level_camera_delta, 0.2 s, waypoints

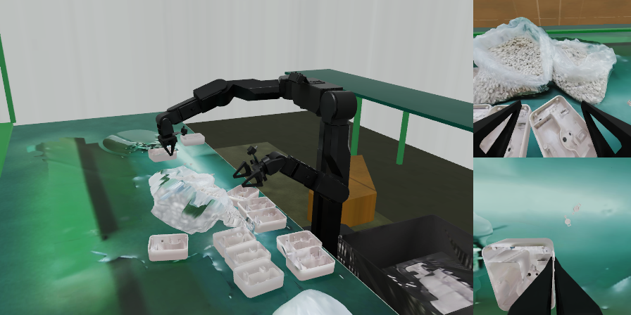R -322 704 1984, 14 99 5, 48 -3 -88, 2. L 14 662 1555, -87 37 -32, -33 3 94, 99. Camera 765, 0 34 94, 100 0 0

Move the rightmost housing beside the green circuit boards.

R500524513505501500498
